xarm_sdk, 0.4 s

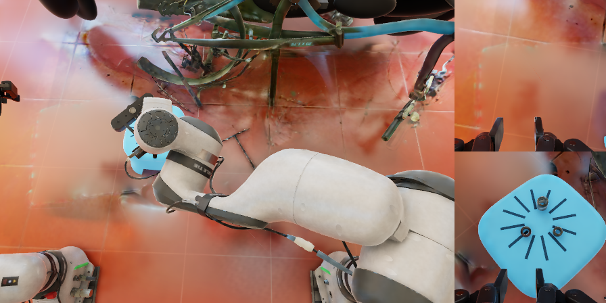R 378 143 288, 30 30 -91, 71 -70 0, 33. L 489 578 333, 21 3 -98, 13 -99 0, 36. Camera 85 -87 1034, 33 1 -94, 2 -100 -1
right.set_servo_cartesian([377.8, 142.5, 288.4, 179.8, -24.7, 45.4])
right.set_gripper_position(311)
left.set_servo_cartesian([488.7, 578.1, 333.3, 179.8, -12.4, 7.8])
left.set_gripper_position(344)

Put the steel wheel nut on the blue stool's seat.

finish()
